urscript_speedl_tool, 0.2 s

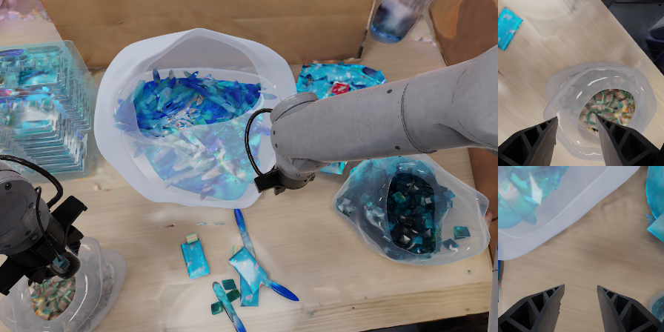R 78 763 356, 0 99 12, 92 -4 39, 25. L -275 622 172, 0 100 0, -56 0 -83, 30. Camera 843, 0 88 47, 100 0 0

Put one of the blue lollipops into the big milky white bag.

speedl(in_tool([-0.073, -0.267, 0.061, 0.09, -0.25, 0.27]), a=5) # right
rq_move(179) # right
speedl(in_tool([0.000, 0.000, 0.000, 0.00, 0.00, 0.00]), a=5) # left
rq_move(164) # left
